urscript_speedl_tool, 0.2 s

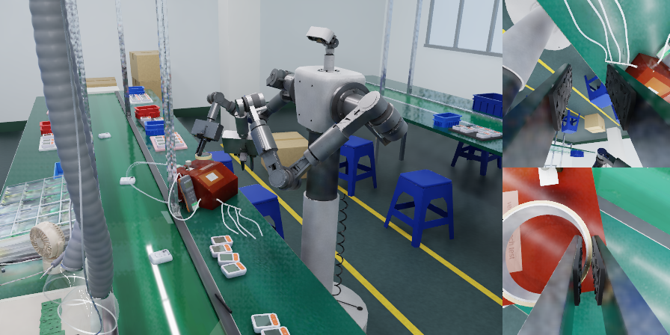R -273 751 2268, -33 84 -42, -79 1 62, 7. L -15 650 1790, 9 90 42, -98 -1 22, 30. Camera 949, 0 34 94, 100 0 0

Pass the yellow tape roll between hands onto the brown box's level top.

speedl(in_tool([-0.008, 0.023, 0.047, 0.01, -0.01, 0.01]), a=5) # right
rq_move(255) # right
speedl(in_tool([0.000, 0.000, 0.000, 0.00, 0.00, 0.00]), a=5) # left
rq_move(174) # left
